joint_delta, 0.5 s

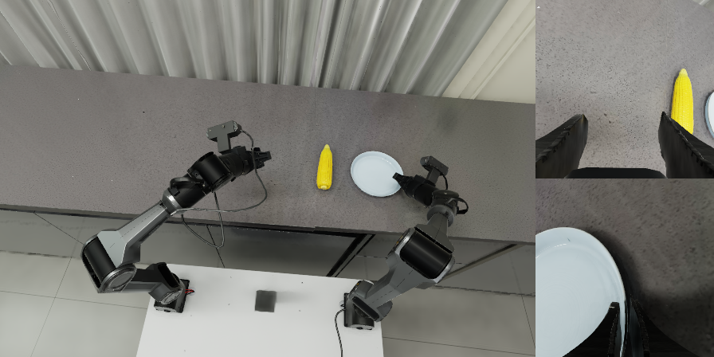R joints -35 92 -54 59 39 -53, 367 -406 24, 68 14 -72, -25 -88 -41, 3. L joints -44 75 -80 18 58 -63, 292 62 211, 63 -28 -72, 6 -91 41, 49. Camera -152 -6 914, 48 3 -87, 8 -100 1

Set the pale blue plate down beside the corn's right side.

R500500501502499501527 L500500500500500500501
